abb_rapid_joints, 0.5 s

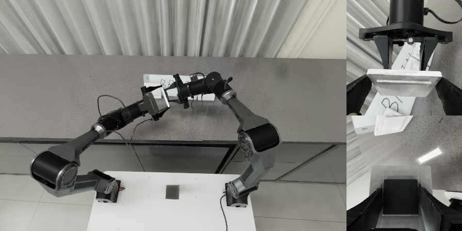R joints 24 95 -80 57 55 42, 337 20 157, 18 81 -55, -61 -35 -71, 44. L joints -21 72 -39 59 -32 -5, 310 44 169, 64 -74 -19, -61 -35 -71, 86. Camera -176 -23 785, 54 3 -84, 3 -100 -1
T_ROB_R: MoveAbsJ [23.9,95.3,-79.7,57.4,54.9,42.1], vmax, fine, tool0;
T_ROB_R: g_MoveTo 43.5;
T_ROB_L: MoveAbsJ [-20.5,71.8,-38.9,59.2,-31.8,-5.2], vmax, fine, tool0;
T_ROB_L: g_MoveTo 85.7;

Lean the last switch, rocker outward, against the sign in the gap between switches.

T_ROB_R: MoveAbsJ [23.8,95.3,-79.9,57.5,54.7,42.2], vmax, fine, tool0;
T_ROB_R: g_MoveTo 66.3;
T_ROB_L: MoveAbsJ [-20.5,71.8,-38.8,59.1,-32.4,-4.6], vmax, fine, tool0;
T_ROB_L: g_MoveTo 45.0;
